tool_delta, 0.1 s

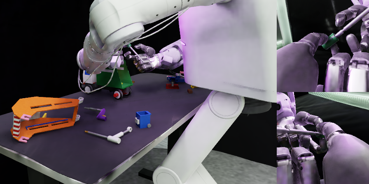R -22 111 1092, -41 -51 -76, 74 -67 5, 24, tips -38 -79 198, -35 -109 197, -18 -75 99, 1 -78 91, 19 -87 80. L -48 85 1098, 84 -27 46, -28 50 82, 14, tips -40 84 193, -39 106 194, -17 75 101, 3 76 93, 21 82 84. Camera 338, 0 26 97, 100 0 0

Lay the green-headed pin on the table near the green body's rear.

R499499500500500500476t504490495i504511495 L500500500500500500486t500500500
